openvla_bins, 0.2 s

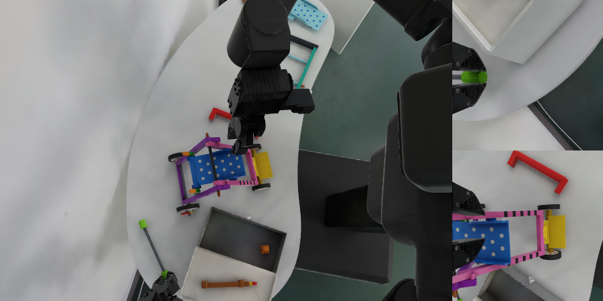R 23 -13 742, -18 38 91, 19 92 -34, 32. L -172 372 862, -8 1 100, -88 46 -8, 18. Camera 963, 0 -24 -97

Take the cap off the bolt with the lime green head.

126 132 121 113 132 130 89 129 122 110 130 130 127 0
